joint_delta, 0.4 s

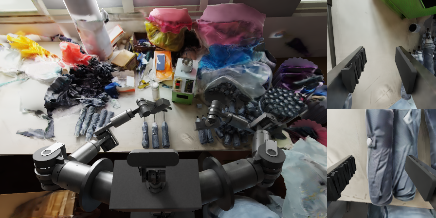R joints 154 -49 -150 -109 61 110 66, 403 -311 92, 21 3 -98, 12 -99 0, 62. L joints 37 93 -34 -59 -42 62 -73, 557 -58 117, 22 -61 -76, 9 -76 64, 36. Camera -181 -44 1422, 50 2 -87, -1 -100 -2

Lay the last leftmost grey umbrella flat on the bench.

R472487518518468498478499 L500500500500500500500499
